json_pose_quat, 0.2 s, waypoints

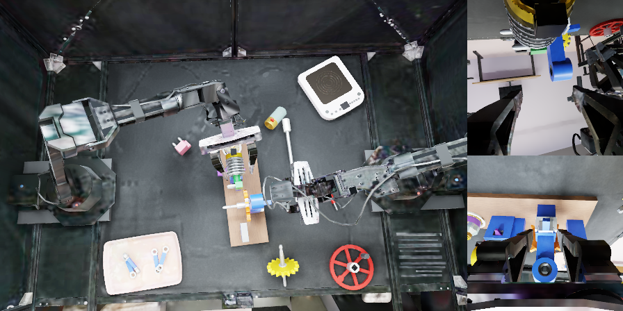R -58 -107 133, -3 50 -87, -99 -11 -2, 29. L 9 6 192, -80 -21 -56, 20 -98 8, 54. Camera -158 24 1053, 23 -1 -97, -4 -100 0
{"right": {"position": [-0.058, -0.107, 0.133], "rotation": [0.180, -0.721, 0.644, 0.184], "gripper": 0.029}, "left": {"position": [0.009, 0.006, 0.192], "rotation": [0.082, 0.880, 0.071, -0.462], "gripper": 0.054}}

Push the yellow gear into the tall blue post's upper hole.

{"right": {"position": [-0.101, -0.094, 0.136], "rotation": [0.145, -0.743, 0.642, 0.125], "gripper": 0.030}, "left": {"position": [0.009, 0.005, 0.192], "rotation": [0.082, 0.881, 0.071, -0.461], "gripper": 0.055}}
